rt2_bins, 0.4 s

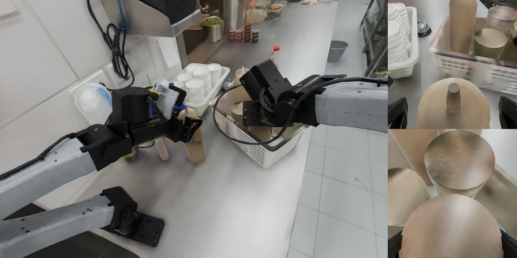R 349 -22 166, 71 10 -69, 14 -99 0, 78. L 273 187 199, 82 -38 -42, -41 -91 0, 83. Camera -80 4 549, 63 31 -71, 29 -95 -15

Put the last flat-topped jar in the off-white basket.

0 128 127 120 127 128 128 160 128 128 129 128 129 128 38
